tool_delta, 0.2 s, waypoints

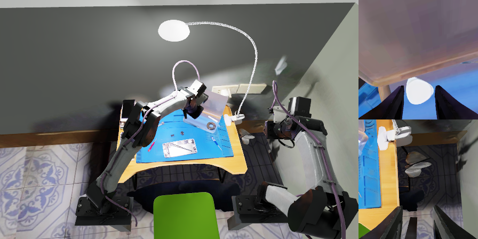R 386 715 438, -2 87 49, 100 1 3, 31. L 101 866 633, 24 91 34, 77 4 -64, 32. Camera 891, 2 83 56, 100 -3 0

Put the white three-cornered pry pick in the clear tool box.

R499500499500499500499 L509498493500503499503
